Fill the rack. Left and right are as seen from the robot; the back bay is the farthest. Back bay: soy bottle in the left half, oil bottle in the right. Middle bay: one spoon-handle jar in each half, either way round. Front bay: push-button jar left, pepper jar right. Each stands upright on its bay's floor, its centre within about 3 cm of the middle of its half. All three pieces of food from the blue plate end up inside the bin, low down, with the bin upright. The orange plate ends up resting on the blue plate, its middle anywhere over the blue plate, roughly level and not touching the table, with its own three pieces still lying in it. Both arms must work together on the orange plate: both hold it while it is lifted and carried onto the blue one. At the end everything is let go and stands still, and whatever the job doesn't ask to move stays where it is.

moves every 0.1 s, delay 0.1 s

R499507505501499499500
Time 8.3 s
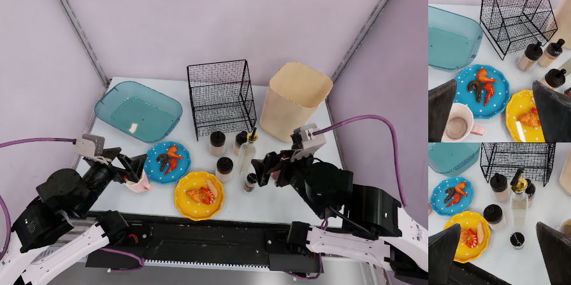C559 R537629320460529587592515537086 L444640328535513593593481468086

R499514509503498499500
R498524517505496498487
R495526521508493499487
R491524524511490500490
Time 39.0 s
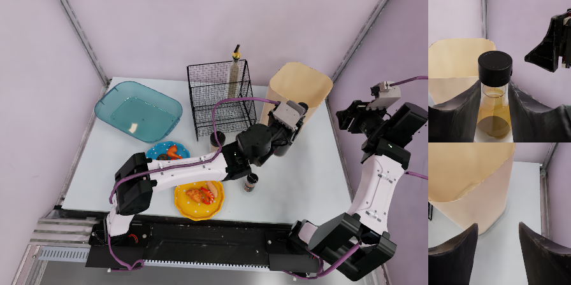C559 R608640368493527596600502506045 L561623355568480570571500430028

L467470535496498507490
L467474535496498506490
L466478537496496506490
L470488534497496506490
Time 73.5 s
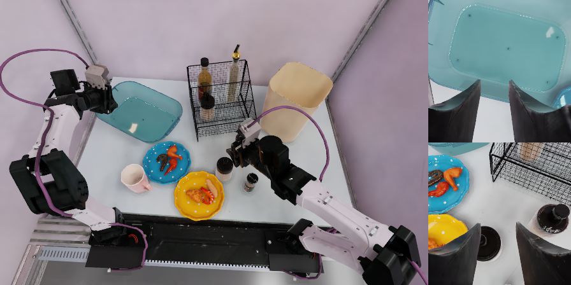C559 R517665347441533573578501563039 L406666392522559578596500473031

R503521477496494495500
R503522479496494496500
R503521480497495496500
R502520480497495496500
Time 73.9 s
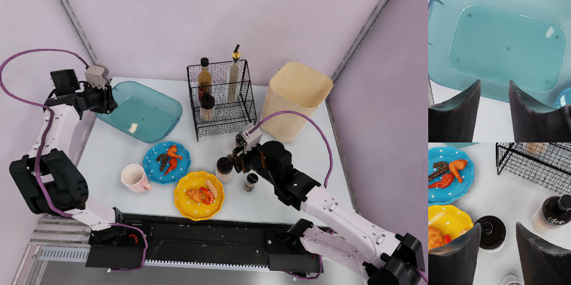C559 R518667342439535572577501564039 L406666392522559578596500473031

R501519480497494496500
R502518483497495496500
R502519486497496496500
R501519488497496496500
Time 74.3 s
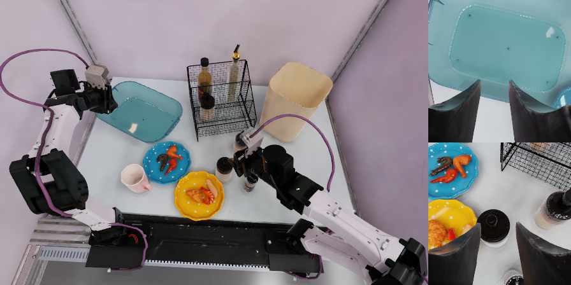C559 R518667339438535570575501566039 L406666392522559578596500473031

R500519490497496496500
R501518491497497496500
R501517491498497497500
R501517491498497497500
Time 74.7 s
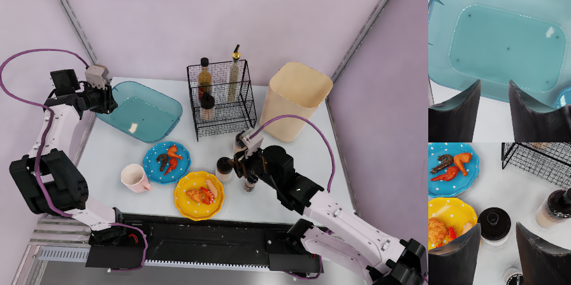C559 R518668339438536570575501566039 L406666392522559578596500473031

R500514492498497497500
R499506496
R499501498
hold
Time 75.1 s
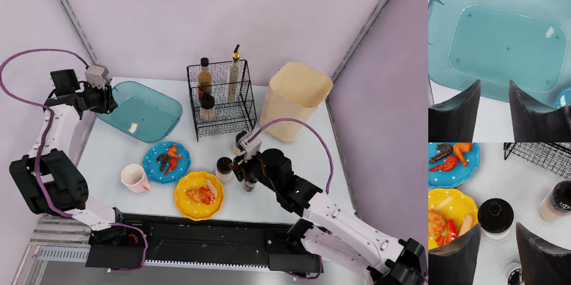C559 R519672337438539568574501567039 L406666392522559578596500473031

hold
R495505503
R490509507
R485515512
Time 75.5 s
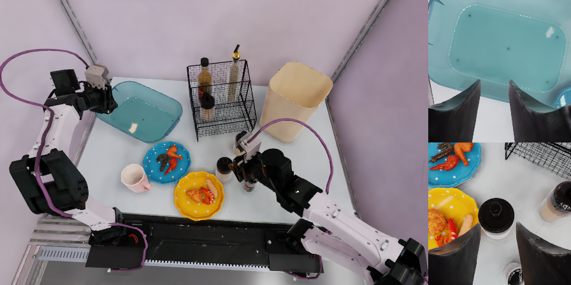C559 R518672337437539567573500568039 L406666392522559578596500473031

R483515515
R484512516
R485504515503501504500
R486499514504501505500
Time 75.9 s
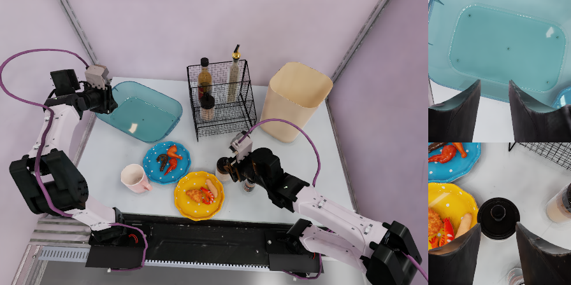C559 R515680339438544565573500569039 L406666392522559578596500473031

R489497511504501504500
R491498509503501503500
R492499509503501503500
R492501510502501503500
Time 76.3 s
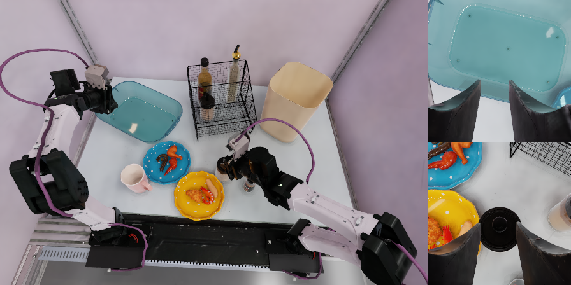C559 R512680342437541566572500569039 L406666392522559578596500473031

R492502510502501502500
R493502510502501502500
R494500508502501502500
R496498507502501502500
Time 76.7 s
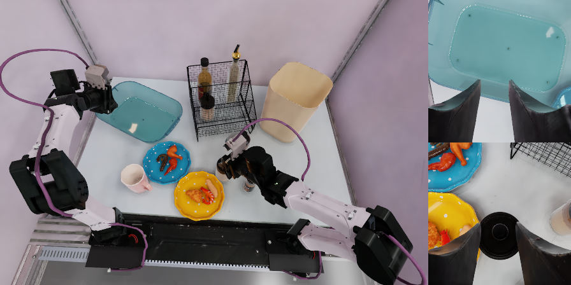C559 R511682343437541566572500569039 L406666392522559578596500473031

R497497505502501502500
R498496505502501502500
R498497505
R498498504
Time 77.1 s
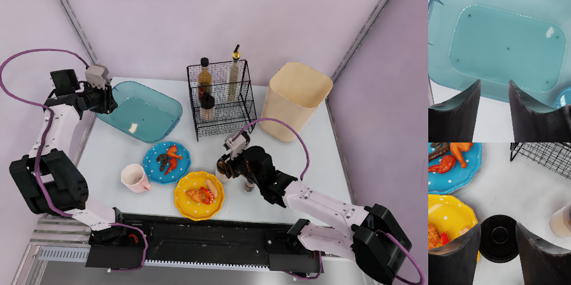C559 R510682344437540566572500569039 L406666392522559578596500473031

R499499504
R500499503
R500500502
hold
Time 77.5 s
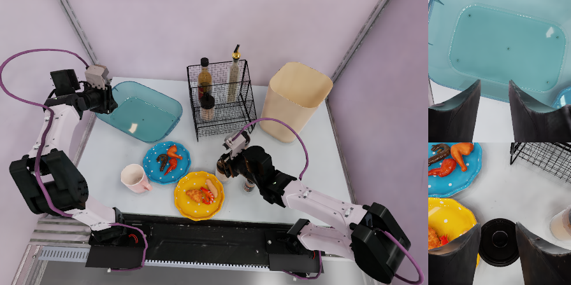C559 R509682344436539567572500569039 L406666392522559578596500473031

hold
hold
hold
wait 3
R501500500500501500467
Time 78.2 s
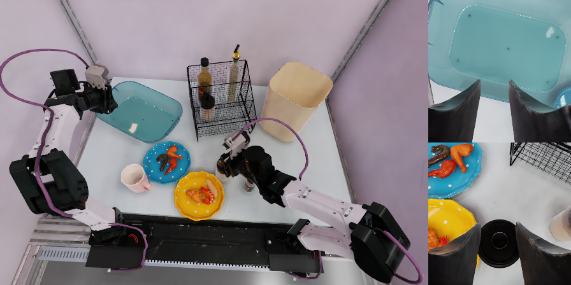C559 R509682345436539567572500569039 L406666392522559578596500473031

R501500500499501500467
R501500500499501500478
R501500500499500500492
R501500500499500500492
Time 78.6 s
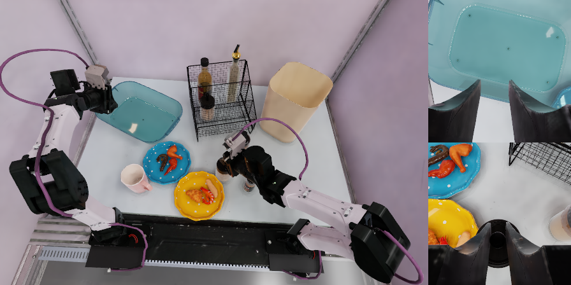C559 R510682345437539567573500569015 L406666392522559578596500473031

R500500499499500500492
R500492499
R501484500
R504466506500501500490
R504447513
R497431527502503502490
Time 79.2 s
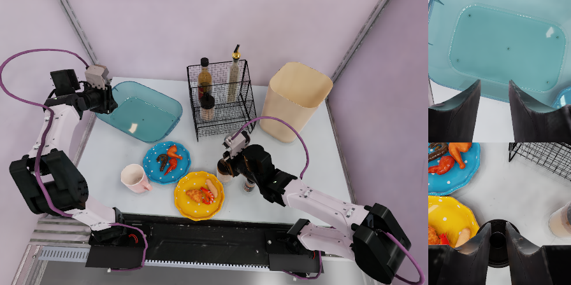C559 R511681344439543566573500568015 L406666392522559578596500473031

R488418541505504505490
R485433533506502506490
R486443536505503504490
R491450538503504502490
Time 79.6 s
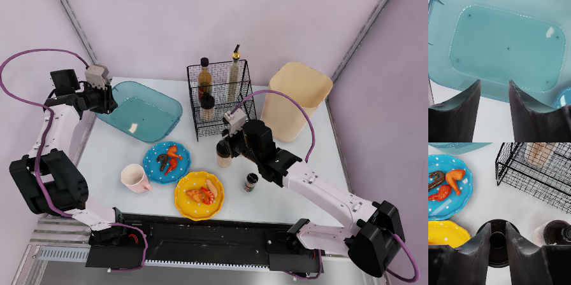C559 R509664354441542570577500564015 L406666392522559578596500473031

R494440550503505502490
R495442541506504504490
R499438541507504505490
R503440541506502504490
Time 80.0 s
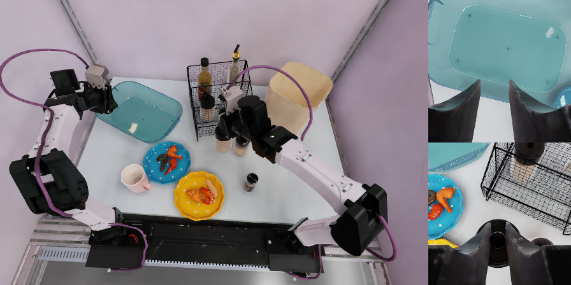C559 R508655367447545572581501559015 L406666392522559578596500473031

R506437553505503503490
R512440554506503504490
R515446546506502503490
R514453535506499503490
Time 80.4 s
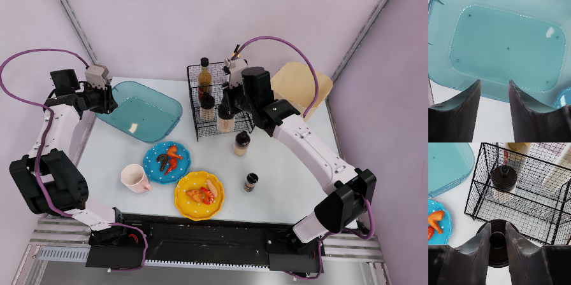C559 R511643383452544576585501553015 L406666392522559578596500473031

R507461521505497502490
R508462523506497503490
R511462526506498502490
R515457534507498503490
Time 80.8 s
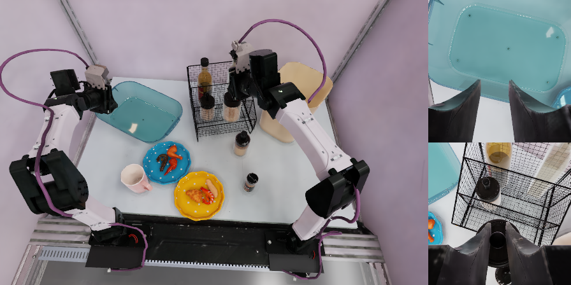C559 R515639391454546576586502551015 L406666392522559578596500473031

R512460528508498503490
R513465528508500503490
R511469528507501502490
R511469535508502503490
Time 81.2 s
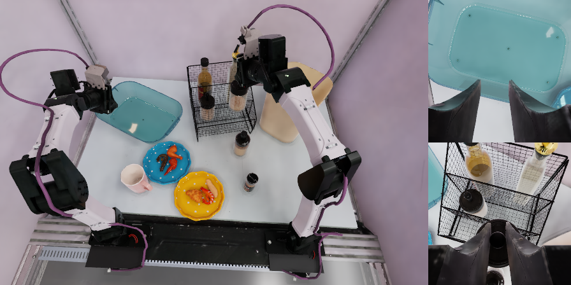C559 R522635401458546578588502547015 L406666392522559578596500473031

R508470529508501503490
R509480525508503502490
R506484519507505502490
R502484519508505502490
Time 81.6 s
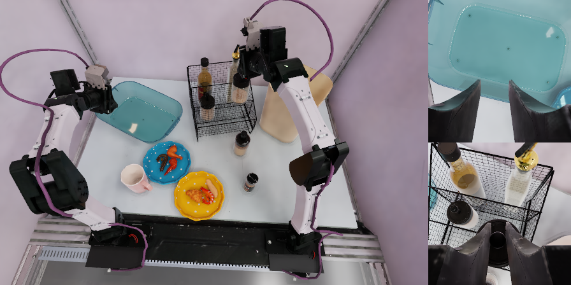C559 R524636410461547579590502543015 L406666392522559578596500473031

R502482520509506503490
R502479520510506503490
R501473517511505504490
R500469515513505505490
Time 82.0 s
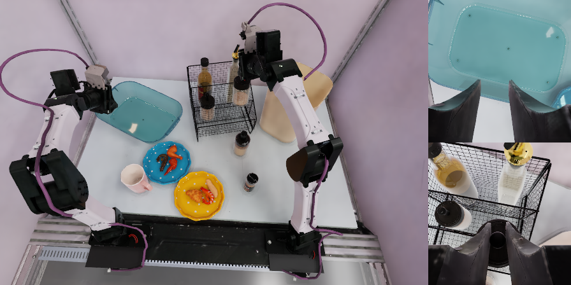C559 R526642414466550579592501539015 L406666392522559578596500473031

R498467514513504505490
R497467513514504505490
R496472512512504505490
R494477511511503505490
